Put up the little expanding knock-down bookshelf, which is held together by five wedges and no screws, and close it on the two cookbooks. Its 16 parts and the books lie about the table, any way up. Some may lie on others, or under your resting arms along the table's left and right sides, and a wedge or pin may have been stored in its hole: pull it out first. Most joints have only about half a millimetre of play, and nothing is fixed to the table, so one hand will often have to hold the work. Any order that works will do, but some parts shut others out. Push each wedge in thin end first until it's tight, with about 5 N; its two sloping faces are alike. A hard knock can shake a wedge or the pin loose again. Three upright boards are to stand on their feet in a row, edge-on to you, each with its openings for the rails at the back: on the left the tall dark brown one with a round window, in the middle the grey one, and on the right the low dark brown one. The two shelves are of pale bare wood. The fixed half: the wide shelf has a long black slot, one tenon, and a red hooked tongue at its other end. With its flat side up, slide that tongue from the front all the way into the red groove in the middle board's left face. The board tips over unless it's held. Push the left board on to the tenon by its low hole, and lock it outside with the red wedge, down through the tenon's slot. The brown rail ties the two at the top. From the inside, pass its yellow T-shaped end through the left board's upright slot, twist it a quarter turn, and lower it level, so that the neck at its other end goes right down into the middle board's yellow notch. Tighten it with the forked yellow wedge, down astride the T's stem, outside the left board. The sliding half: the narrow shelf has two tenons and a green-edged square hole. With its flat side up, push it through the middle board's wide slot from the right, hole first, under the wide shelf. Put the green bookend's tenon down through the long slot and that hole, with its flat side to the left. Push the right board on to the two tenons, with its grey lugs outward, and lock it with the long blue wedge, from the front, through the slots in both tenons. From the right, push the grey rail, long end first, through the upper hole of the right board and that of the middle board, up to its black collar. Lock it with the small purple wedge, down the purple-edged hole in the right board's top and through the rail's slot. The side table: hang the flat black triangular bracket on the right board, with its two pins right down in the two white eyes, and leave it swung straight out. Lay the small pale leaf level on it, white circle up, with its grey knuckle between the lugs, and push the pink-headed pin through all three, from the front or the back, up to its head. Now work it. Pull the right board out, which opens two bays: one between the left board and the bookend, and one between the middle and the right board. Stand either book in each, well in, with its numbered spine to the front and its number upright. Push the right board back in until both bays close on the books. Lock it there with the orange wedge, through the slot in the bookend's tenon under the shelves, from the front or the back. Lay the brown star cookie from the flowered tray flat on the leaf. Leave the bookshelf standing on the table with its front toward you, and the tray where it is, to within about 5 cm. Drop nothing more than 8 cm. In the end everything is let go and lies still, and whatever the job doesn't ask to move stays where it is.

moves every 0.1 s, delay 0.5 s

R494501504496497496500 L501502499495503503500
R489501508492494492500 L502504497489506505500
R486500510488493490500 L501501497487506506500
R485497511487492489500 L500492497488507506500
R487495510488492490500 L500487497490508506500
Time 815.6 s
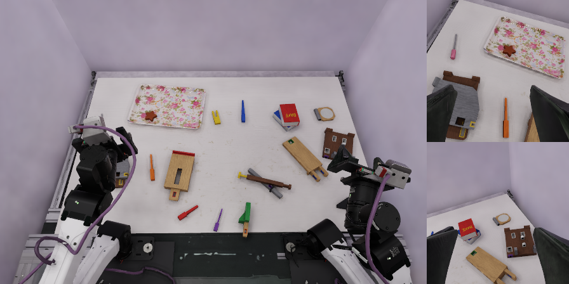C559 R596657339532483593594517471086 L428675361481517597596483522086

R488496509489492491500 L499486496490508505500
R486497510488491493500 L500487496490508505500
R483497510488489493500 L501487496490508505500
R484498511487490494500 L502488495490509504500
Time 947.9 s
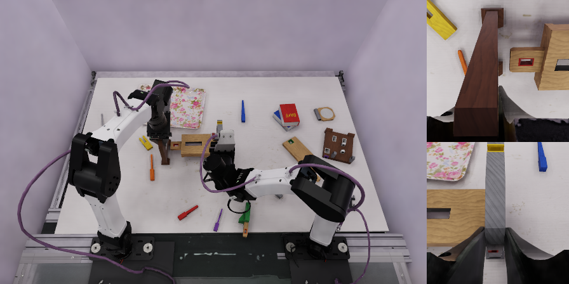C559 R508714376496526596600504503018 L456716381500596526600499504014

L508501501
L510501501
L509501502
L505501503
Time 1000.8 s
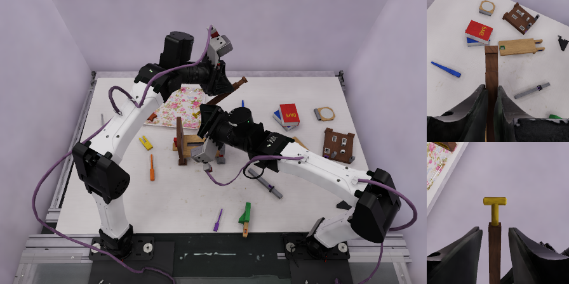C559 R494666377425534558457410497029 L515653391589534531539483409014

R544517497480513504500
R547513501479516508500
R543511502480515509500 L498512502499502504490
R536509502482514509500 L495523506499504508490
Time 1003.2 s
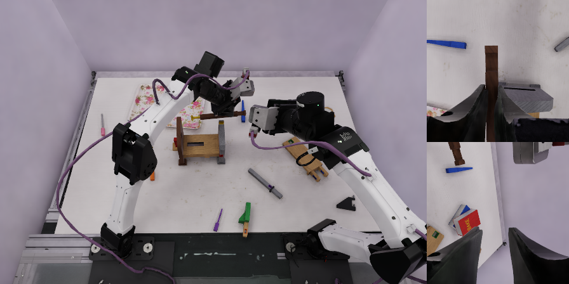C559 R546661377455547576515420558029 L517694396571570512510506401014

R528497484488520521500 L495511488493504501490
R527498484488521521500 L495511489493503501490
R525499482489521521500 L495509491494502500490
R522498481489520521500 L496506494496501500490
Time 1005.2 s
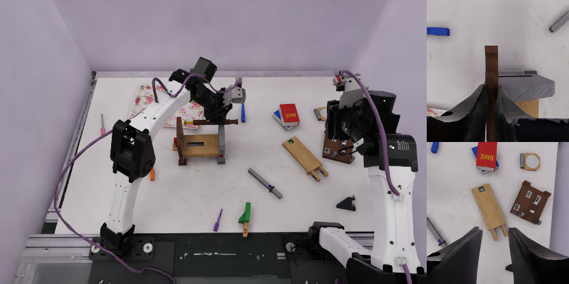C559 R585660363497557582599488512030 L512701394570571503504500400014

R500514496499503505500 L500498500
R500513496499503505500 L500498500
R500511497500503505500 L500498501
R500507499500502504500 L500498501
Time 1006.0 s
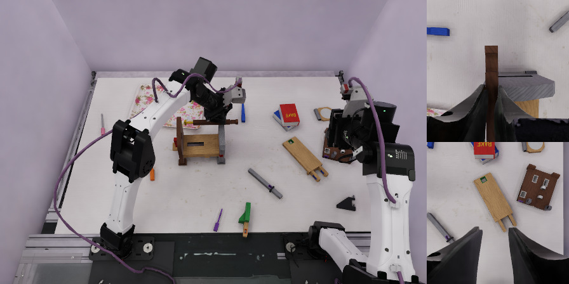C559 R586666360499561579600496503030 L512701394570571503504500400014

R498504500500501503500 L500498501
R499503500 L500498501
R499502500
hold
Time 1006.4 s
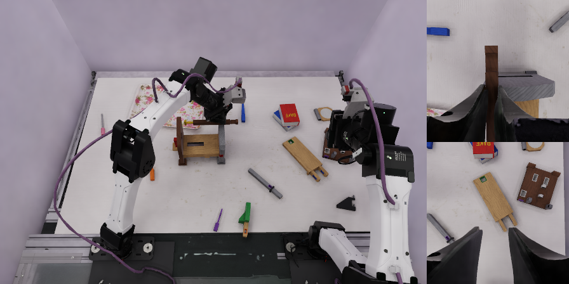C559 R586667359500561580600497502030 L512701394570571503504500400014

hold
hold
hold
hold
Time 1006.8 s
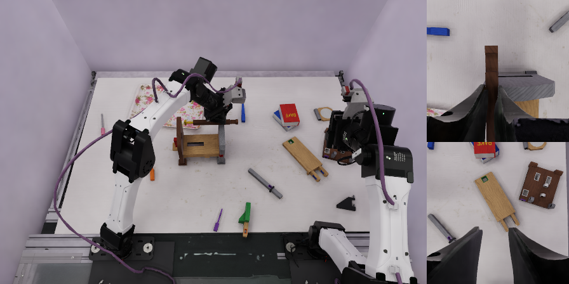C559 R586668359499561579600499501030 L512701394570571503504500400014

L497498501
L494498501
L494498501
L494498501
L496499500
L497500499
L498501499
L498501499
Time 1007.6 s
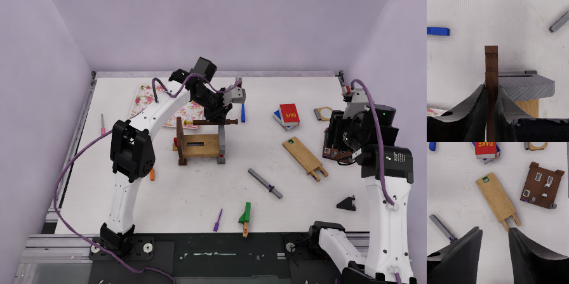C559 R586668359499560580600500501030 L512700394570571503504500400014

L498501499
L498501499
L499502499
L499503499
L500504499
L500504499
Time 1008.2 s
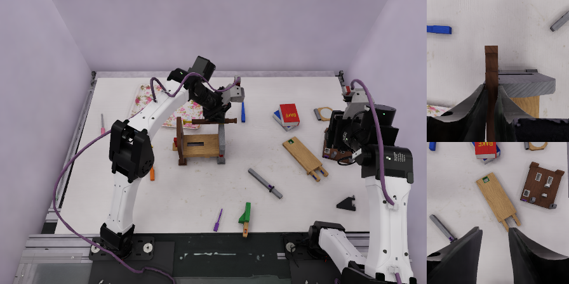C559 R586668359499560580600500501030 L511699394570571504505500400014

L500504499
L500503499
L500502499
hold
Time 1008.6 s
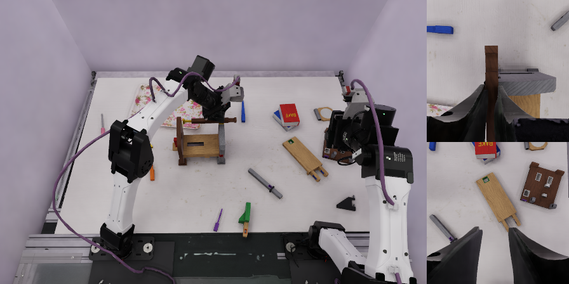C559 R586668359499560580600500501030 L511699394570571504505501400014

hold
hold
hold
hold
L500500500
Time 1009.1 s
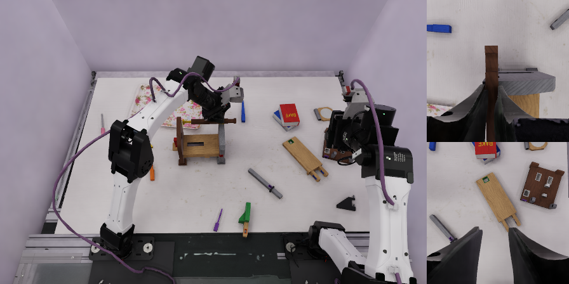C559 R586668359499560580600500501030 L511700394570571503505500400014

L499500500
L499500500
L498500500
L498499500
L496498500
L495497500
L492497500
L490497500
L492497500
L494497500
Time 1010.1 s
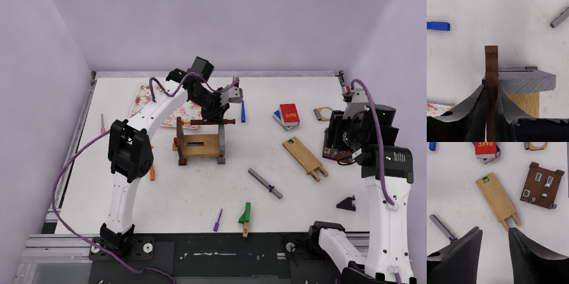C559 R586668359499560580600500501030 L510701394570572503505499400014

L498497499
L499497499
L499497499
L499497499
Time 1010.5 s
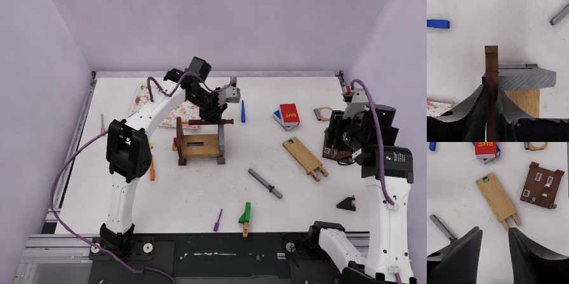C559 R586668359499560580600500501030 L508701394570571503505499400014

L499498500
hold
hold
hold
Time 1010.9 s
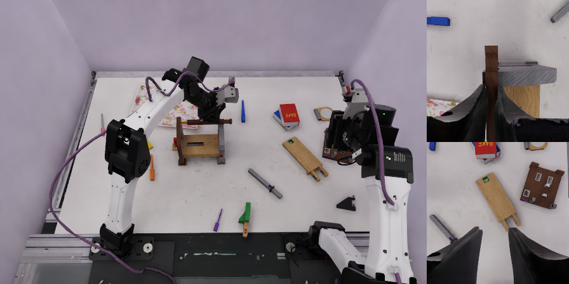C559 R586668359499560580600500501030 L507700394570571503504499400014

hold
L497501500
L494501500500500499490
L494501500
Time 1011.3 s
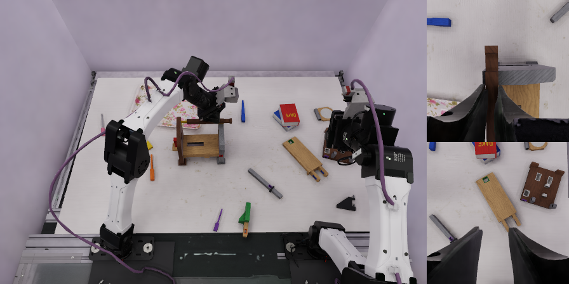C559 R586668359499560580600500501030 L507700394570571503504500400014

L493499500
L495497500
L497497499500501498490
L497498500
L496498499
L497498499
L499498499
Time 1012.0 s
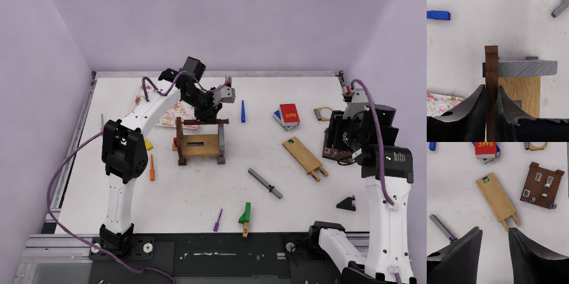C559 R586668359499560580600500501030 L504700394570572503505500400014

L501497499
L502498499
L502498499
L502497499
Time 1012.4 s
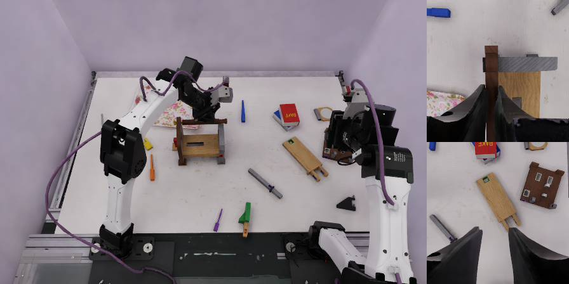C559 R586668359499560580600500501030 L502700394570571503505499400014

L502498499
L502498500
hold
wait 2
L502498506507499500490
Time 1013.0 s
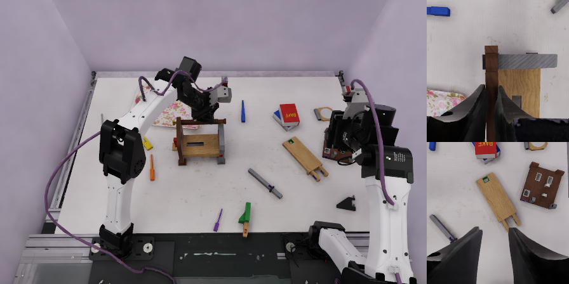C559 R586668359499560580600500501030 L502700394570571503505499400014

L503496511513498500490
L503496510517498500490
L503495510519498501490
L502496511520498501490
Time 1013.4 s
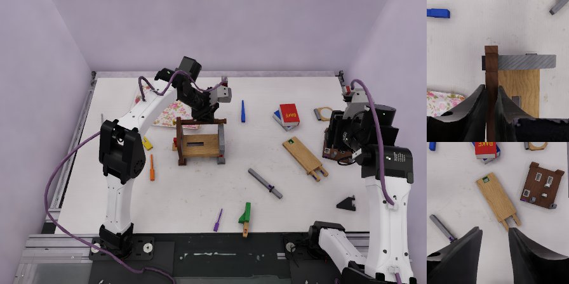C559 R586668359499560580600500501030 L502700394571570503504499400014

L502497511520498502490
L502499512520497503490
L503499512519497503490
L502499512519496503490
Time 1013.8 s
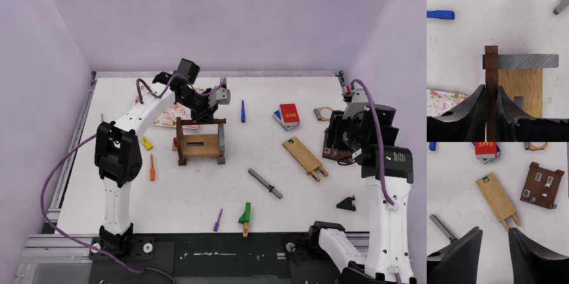C559 R586668359499560580600500501030 L502700394572569507505506400014

L502498512519497503490
L502497512520497502490
L502497512520496502490
L502496512520496502490
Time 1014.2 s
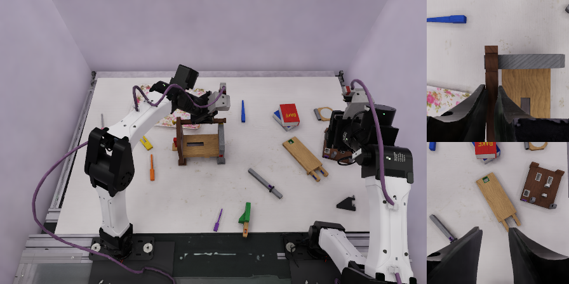C559 R586668359499560580600500501030 L502699393572567517504520402014

L503496512520496502490
L503495512520496502490
L502495512520496502490
L502494512520496501490
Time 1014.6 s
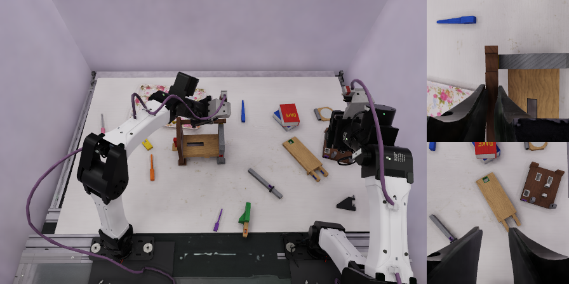C559 R586668359499560580600500501030 L502699393572564527504535407014

L502494512520496501490
L502494512520495501490
L502493513520495501490
L502493513521495500490
